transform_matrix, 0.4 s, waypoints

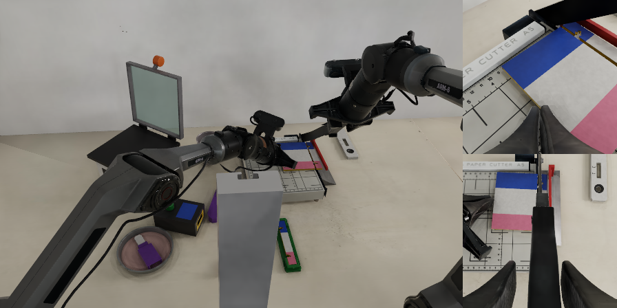R 387 -265 178, 49 1 -87, 1 -100 -1, 34. L 501 -162 15, 56 -52 -64, -68 -73 0, 0. Camera -227 20 603, 78 -7 -62, -9 -100 0
right matrix: 0.870 0.012 0.493 0.387 0.008 -1.000 0.011 -0.265 0.493 -0.006 -0.870 0.178; gripper: 0.034
left matrix: 0.468 -0.682 0.562 0.501 -0.439 -0.732 -0.522 -0.162 0.767 -0.002 -0.641 0.015; gripper: 0.000

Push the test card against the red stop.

right matrix: 0.876 0.013 0.483 0.386 0.007 -1.000 0.015 -0.266 0.483 -0.010 -0.876 0.177
left matrix: 0.461 -0.687 0.561 0.502 -0.431 -0.726 -0.536 -0.168 0.776 0.005 -0.631 0.007
